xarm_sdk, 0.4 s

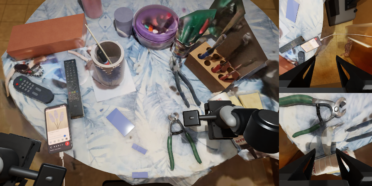R 411 -187 61, 0 -1 -100, 100 -1 0, 59. L 308 288 193, -1 0 -100, -96 26 1, 60. Camera 308 68 638, 34 -6 -94, -3 -100 5
right.set_servo_cartesian([410.7, -187.5, 61.1, -179.9, 0.4, 89.5])
right.set_gripper_position(553)
left.set_servo_cartesian([307.8, 287.7, 192.6, 179.6, -0.1, -105.3])
left.set_gripper_position(563)

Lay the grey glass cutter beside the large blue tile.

right.set_servo_cartesian([414.1, -186.3, 39.1, -180.2, 0.4, 88.1])
right.set_gripper_position(562)
left.set_servo_cartesian([307.7, 287.4, 192.7, 179.5, -0.1, -105.4])
left.set_gripper_position(566)
